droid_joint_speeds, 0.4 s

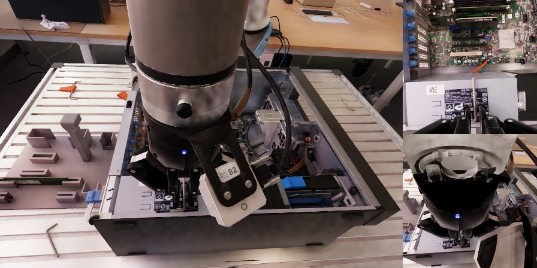R joints 69 -72 91 -109 -89 -17, 610 -86 187, 0 0 -100, 6 100 0, 15. Camera 767 -94 484, -68 10 -73, 7 99 7

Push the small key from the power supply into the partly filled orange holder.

[0.00, 0.00, 0.01, -0.01, 0.00, 0.00, 0.84]
